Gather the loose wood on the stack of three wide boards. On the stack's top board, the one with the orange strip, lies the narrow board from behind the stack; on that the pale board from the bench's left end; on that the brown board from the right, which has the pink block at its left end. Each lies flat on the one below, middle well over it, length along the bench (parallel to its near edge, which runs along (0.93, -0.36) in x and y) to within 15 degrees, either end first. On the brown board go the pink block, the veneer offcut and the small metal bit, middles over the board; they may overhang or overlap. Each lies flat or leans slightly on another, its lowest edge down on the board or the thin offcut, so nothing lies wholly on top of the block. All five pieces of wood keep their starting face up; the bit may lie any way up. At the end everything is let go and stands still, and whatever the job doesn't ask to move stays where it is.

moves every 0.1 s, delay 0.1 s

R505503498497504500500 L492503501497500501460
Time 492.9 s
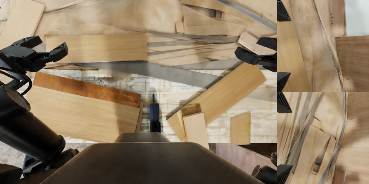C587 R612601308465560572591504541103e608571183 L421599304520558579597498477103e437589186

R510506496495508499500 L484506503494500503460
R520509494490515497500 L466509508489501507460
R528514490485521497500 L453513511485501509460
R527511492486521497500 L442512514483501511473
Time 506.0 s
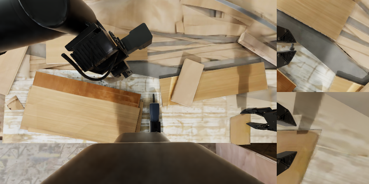C587 R658641219506598484533483407056e632510183 L492617278517598511552501414017e408548264

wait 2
R499502500
R498505500
R498505500
R497505501
R498506501500499500500
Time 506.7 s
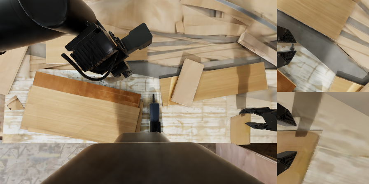C587 R658642219506598484533483407056e633510183 L492617279517598511552501414017e407548264

R497506501
R498504500
R499504500
R499504500
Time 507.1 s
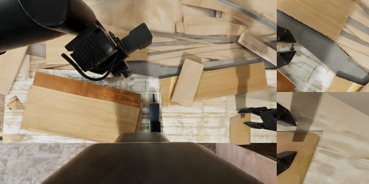C587 R657643220507598484534483407056e633511184 L492617279517598511552501414017e407548264

R500504500
R501503500
R501503500
R501504500
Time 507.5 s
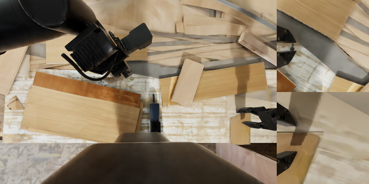C587 R657645220506599484534483407056e633511185 L492617279517598511552501414017e407548264

R500500500
hold
R500499500
hold
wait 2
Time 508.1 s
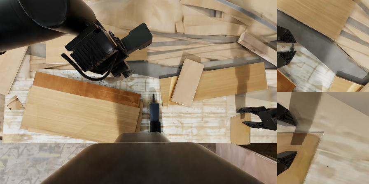C587 R657644220507599484534483407056e633511184 L492617279517598511552501414017e407548264

hold
R500501499
hold
R500501495
R501501492
R501501489
R500500489
R500500487
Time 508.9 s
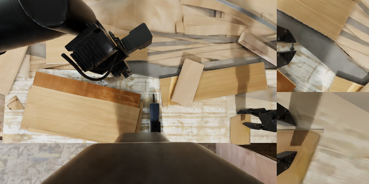C587 R657644217507599484534483408056e633511183 L492617279517598511552501414017e407548264

R500501488
R500501489
R500500488
R500500486
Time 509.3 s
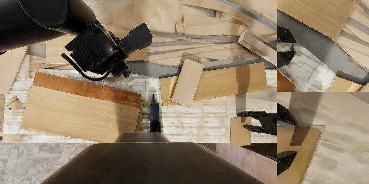C587 R658645214507599485534483407056e632510182 L492617279517598511552501414017e407548264

R500501488
R500501493
R500500492
R500500490
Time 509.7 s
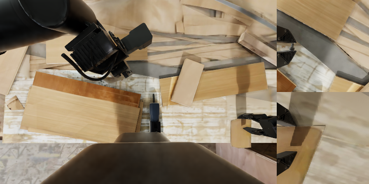C587 R658645211507599485534483407056e631509180 L492617279517598511552501414017e407548264

R500500490
R500498497
R499495501
R499496503
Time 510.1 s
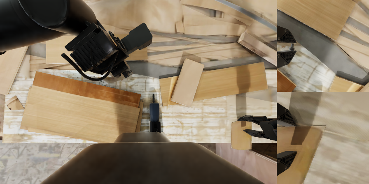C587 R658644209507598484534483408056e631509180 L492617279517598511552501414017e407548264

R500498501
hold
hold
R497491499
R495483498
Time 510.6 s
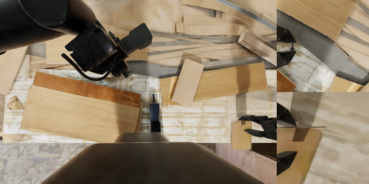C587 R658643209507598484534483408056e630507178 L492617279517598511552501414017e407548264

R492477493507504499500
R488474488512507497500
R487483477519512495500
R486494475526514493500
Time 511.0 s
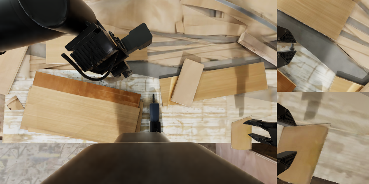C587 R655634206509600497528494404056e620502166 L492617279517598511552501414017e407548264

R484501468527517493500
R483503470528518494500
R484503471528518494500
R486504468528519493500
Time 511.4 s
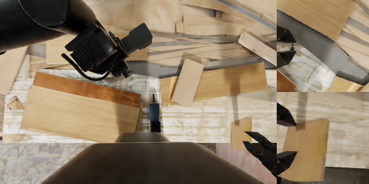C587 R650632195522592533508532406056e596503146 L492617279517598511552501414017e407548264

R486504469528518493500
R485505468528518493500e466525490
R487505468528518493500e477528495
R483508467527517494500
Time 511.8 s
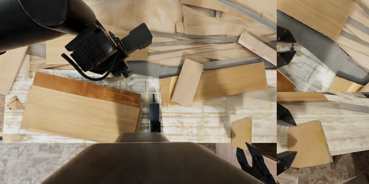C587 R646631183542567561493570429056e577513138 L492617279517598511552501414017e407548264

R485507468527517494500
R485507470528517494500e495544503
R486508471526516494500
R485510475525514495500
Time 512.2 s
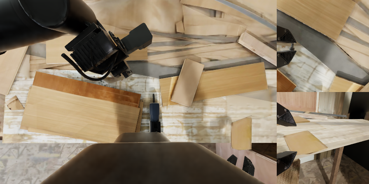C587 R641631169564534569488593466056e571529138 L492617279517598511552501414017e407548264

R490508482519511496500
R493509489511507498500e509526509
R497504496505503499500e510511504
R497505502
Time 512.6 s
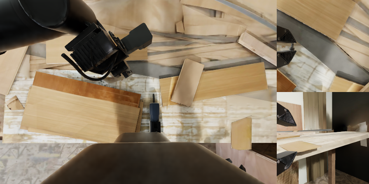C587 R638632162575514565490599491056e571543141 L492617279517598511552501414017e407548264

hold
hold
R501501502
hold
hold
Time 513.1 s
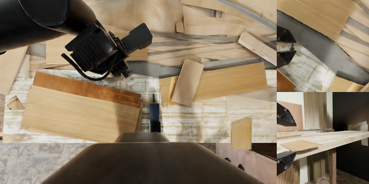C587 R637633162574514566489599491056e572543142 L492617279517598511552501414017e408548264

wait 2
R503505503 L509501497500501499490
R506509506 L518502495
R512518513 L538505487501504497490
R517524517e523521513 L553508481501506496490
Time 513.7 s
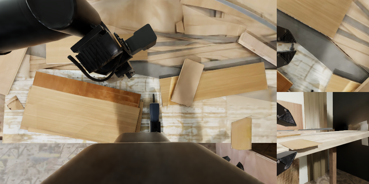C587 R639636164574514566489599491056e574546143 L497617278519597513551501414017e412549265

R520520521e526517513 L563509474500507495490
R517516523 L565509473500507495490e550514513
R517510518 L566510473500508495490e552512511
R519505516 L564509476502508496490
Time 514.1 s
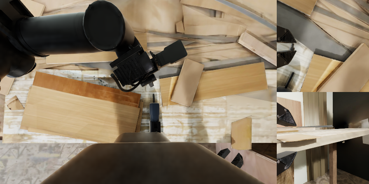C587 R647643172574514566489599491056e581552147 L525621270527595513542500409017e431556271

R516502514501500500460 L557515479501506496490
R512501512501500500460e515500504 L550525477500505497490
R506501507500500500460e514498504 L533531482
R500502505500499500472 L522533484
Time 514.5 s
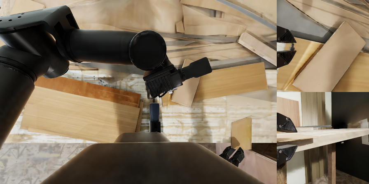C587 R653644176575513565490599492022e585553149 L543628266532594515537502407017e446561271

R498501500500500500485 L511528490
L505521491
R499502499e507497501 L501512494498500500516
R499502499e509497502 L500507495498500500516
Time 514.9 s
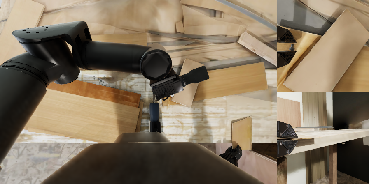C587 R653643176575512565491599492004e587553149 L548637264532594514536501407017e451565268

R497503501 L500501497499499500514
R497503500 L500498497499499501506
R497495499 L499484497
R498487499 L499471499
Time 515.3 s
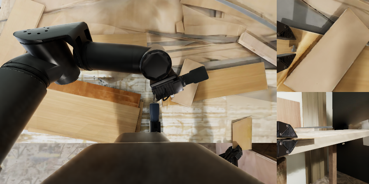C587 R653643177574512566490599492004e589550149 L547636262531594512537500407031e450564269

R500473497 L492460507
R501464496 L484456512
R501469495 L483465514
R501477496 L487476513
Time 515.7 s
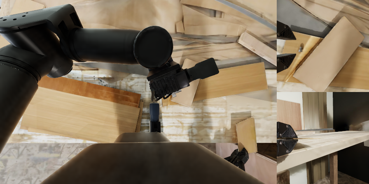C587 R652634177574513566490599492002e589541145 L543622264531594511537499407031e447559272

R501488498 L492489506
R501495498 L498496504
hold
hold
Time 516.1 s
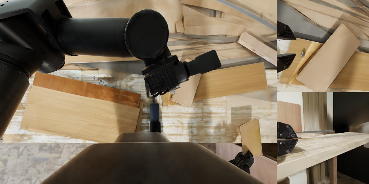C587 R652630177574514566490599491002e589536144 L540617266532594513537500407031e445556274

hold
hold
hold
hold
hold
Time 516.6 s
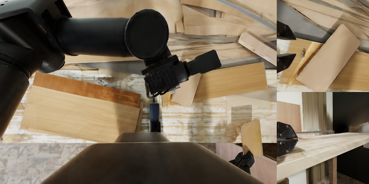C587 R653629176574513565490599491002e590536144 L540617266531594513537500407031e444556274

R498498509499500501499 L490500502500499500540
R496496519498499502499 L481500504499497500540
R492490538498497504499 L460502509498494501540
R489486553496497505499 L445504512497491502540e446492492
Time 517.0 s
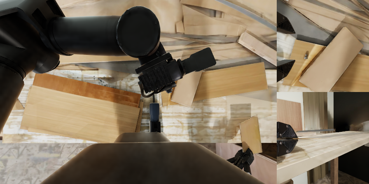C587 R651629182573517566487599489002e590532143 L535617268531594513539500408064e438556273

R486483563496496505499 L434506514496489503533e438489487
R485482565496496505499 L431505517496489503522
R485482566496496505499 L430504519497489503510
R485481567496496506499 L430504518497489503500
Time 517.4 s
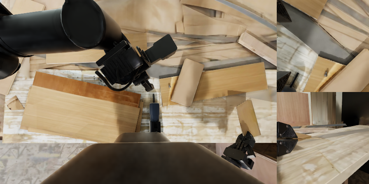C587 R645623206569528567481596480002e593523143 L509618273527596511551496414102e416552267

R485482567496496506499 L430505515496489503500
R485481568496496505499 L429505515496488503500
R485482569496496505499 L429506515496488503500
R484481571497495506499e518520512 L429506514496489503500
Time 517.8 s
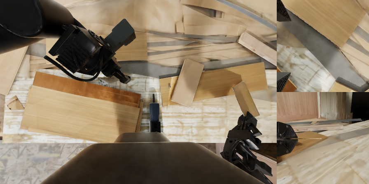C587 R639618232563540567474592470002e600522146 L482619279522597510563493423103e396544254

R486486563498496505499e517527513 L429506514496488503500
R490491552499498504499 L429505515496488503500
R492503534501498502499 L428506514496488503500
R495510519 L429505514496488503500
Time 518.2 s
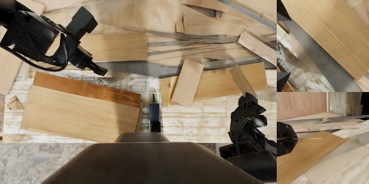C587 R633614254557547568470588464002e607531152 L454620285518598508574491433103e384537241

R498518504500500501521 L429505513495488504500
R498517502500500501521 L430505514495489504500
R497520498500500500517 L431505515496489503500
R496524496500500500507 L431503516497488503500
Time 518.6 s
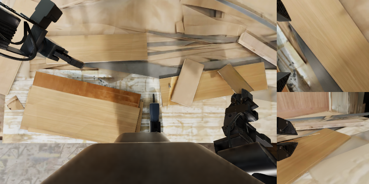C587 R632621256556547568470588464018e608537154 L426623290514599503584490446103e380531233

R494525494 L431502515497489503500
R493524492e487515497 L432502516497489503500
R487518486e483508492 L435502515497489503500
R482513479 L439502514496490502500
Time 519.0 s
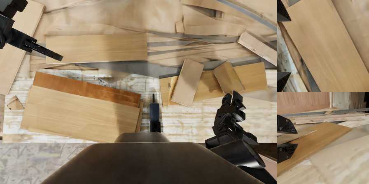C587 R629629253556546569470589464022e605541154 L398624296510599500591491460103e379529231

R478500475 L457502510497493501500
R477489471 L473501507499495501500
R476474481498498500500 L487501504
R477465490496495500500 L495501502
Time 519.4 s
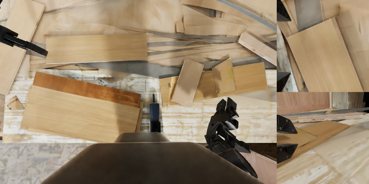C587 R621627244556546569471589464022e602538150 L382624299509600498595491469103e379529233

R466474511492488499540
R456488524488483498540e534514527
R445498539487478499540e538540544
R442503543486477498540
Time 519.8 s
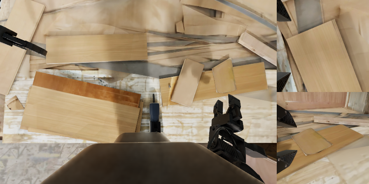C587 R605618250543556571485582444061e611538158 L381624299509600498595491470103e380529233

R441504548487475498540
R438504550486473497530
R436502553484471495516e496533521
R438501554484471493506e495536526
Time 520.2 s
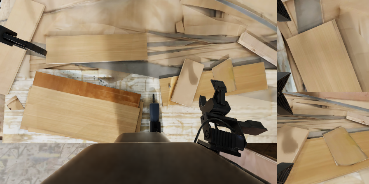C587 R584620264523568570504571430100e618551172 L381624299508600498595491469103e380529233

R446497555486473493500
R450492557490476495500
R450491556491477496500 Le500494502
R449492555490477496500 Le500493502
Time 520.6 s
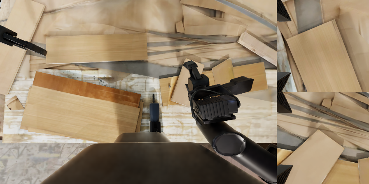C587 R560623280504583555539550423104e616565188 L381625299509600498595491469103e380529233

R452492554491478496500e476538570 L498497501
R454491554492479497500e471530573
R455493551491480497500 L500501497
R456493550491480497500 L501502497
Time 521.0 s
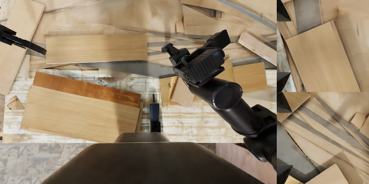C587 R539624296492593537566533432104e607578216 L381624300508600498595492469103e379527234

R455493552491478495500
R456493555491477494500
R453493553491478495500
R454494551490479495500
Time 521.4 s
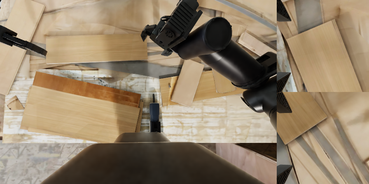C587 R516624314488598513588516456104e596568256 L381624299508600498595491469103e379527234

R465495538493485497500e457466553
R478493529497491498500
R492497515499496497500
R496497506
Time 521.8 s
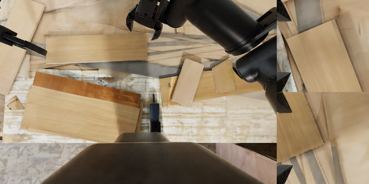C587 R506624324490599504594510469104e582560271 L381624299508600498595491469103e379527234

hold
hold
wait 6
R500507501 L500507501
R500513502 L500513502
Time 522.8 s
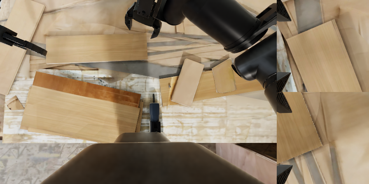C587 R505623325491600504595510469104e581559273 L381624300508600498595491469103e380527234

R502527502 L501528501
R502539502e496497503 L501539501
R503542500e495497504 L502542498
R505537504 L502540497
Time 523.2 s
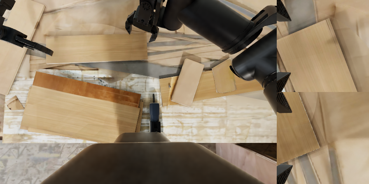C587 R505635326490599504595511469104e579559273 L381634303509600500595492469103e381531237

R498526502 L504531495
R494518498 L507522494
R489509496499499501500 L512512496
R487504496 L516506497499501499500
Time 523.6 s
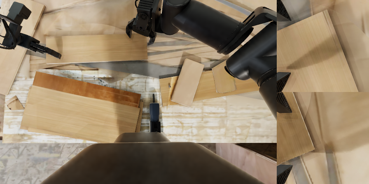C587 R503644327491599504595510470104e575560273 L384645304508600499595492470103e384535241

R486499496499499503500 L518503498499502497500
R486497497499499504500e498495504 L520502499499502495500
R488497498500499503500e499494504 L519502499499502496500
R491496500501499501500 L517502500499502496500
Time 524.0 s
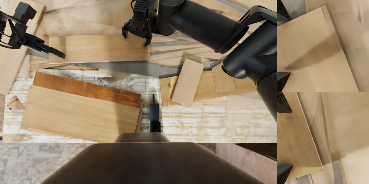C587 R498643326487599503595513471104e573559274 L389645304512599498594489468103e384536241

R493492498 L512497499500501497500
R496488499500499502500 L506492499
R499480501 L501483498
R503475502 L500476500
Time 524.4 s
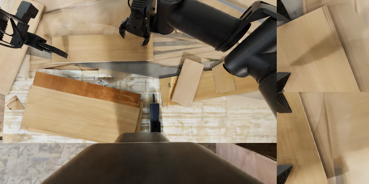C587 R495639325485599503595515472104e574558275 L393642304514599498593486467103e384535241

R502479502 L499478502
R502485502e506488506 L499484502
R502493501e504490505 L499492500
R503497503 L500496500
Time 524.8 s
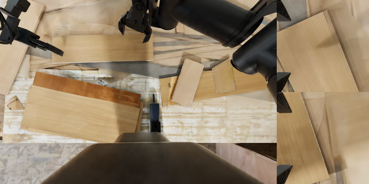C587 R495632325484599503595516472104e576555276 L393636304514599498593486467103e383533240

hold
hold
hold
hold
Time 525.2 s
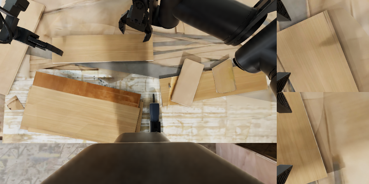C587 R496632325485599503595516472104e577554276 L393635304515599498593486467103e383532240

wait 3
R507501500500501499500 L498500500499500501500
R515502500 L497500500
R532506501500502498500 L495501500500500503500
R543509501500502498500 L491501498500500504500
R539516501500502498500 L494507497499500503500
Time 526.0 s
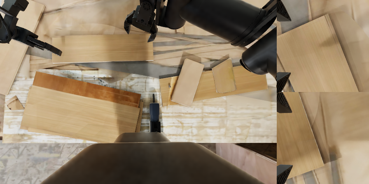C587 R505633326486599504594514470104e582554275 L391635304512599498594488467103e383532240

R530520500500502498500 L494514498
R515525498 L499523497
R506527498 L502528494
R496520497 L506524494
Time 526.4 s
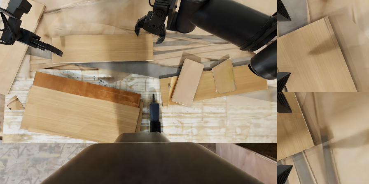C587 R515642328488599505594513468104e587555273 L389641305509600498594491467103e384534241

R492514496 L508517494
R488506497 L512510496
R486502497500500501500 L514506497
R485499497500499502500 L518503498499501498500
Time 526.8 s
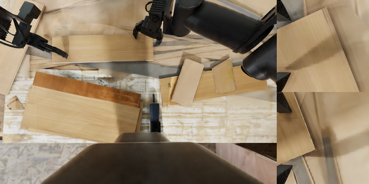C587 R512645327489599505594512468104e584557273 L392644304509600498594491468103e385536242

R482498496500498504500 L522503499499502495500
R478496494499498505500 L527502500500502494500
R474494494499497506500 L531502501500503493500
R474488494500497506500 L532497501500503492500
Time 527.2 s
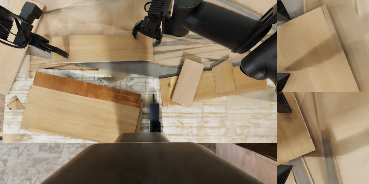C587 R512645327489599505594512468104e584557273 L393644304508600498594492468105e385537242

R473482494500497506500 L532492501499503492500
R473471494500497506500 L531482501499502492500
R474462496501497507500 L531474505501502492500
R474466498501497507500 L530476507502503492500
